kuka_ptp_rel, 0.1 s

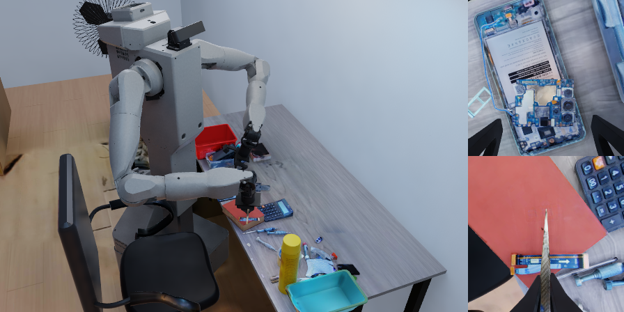R joints -38 -40 57 95 21 -14 84, 517 -104 91, -13 23 -96, 87 50 0, 8. L joints 36 64 -80 -121 -20 -3 67, 262 178 42, -30 -23 -93, -57 82 -2, 77. Camera 1248 -1262 1309, -47 68 -56, 82 57 0

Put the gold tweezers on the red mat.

R: PTP_REL {A1 -0.98, A2 1.01, A3 2.00, A4 0.59, A5 0.81, A6 4.27, A7 1.43}
R: GRIP(0.0)
L: GRIP(76.8)
